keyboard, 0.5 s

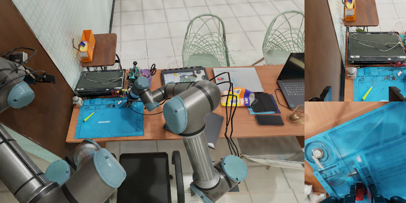R -189 1046 651, -39 91 14, -35 0 -94, 23. L -520 650 526, 1 88 47, 100 -2 2, 87. Camera 1070, -2 85 53, 100 2 0

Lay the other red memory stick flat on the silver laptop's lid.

R> r1 w1 x23
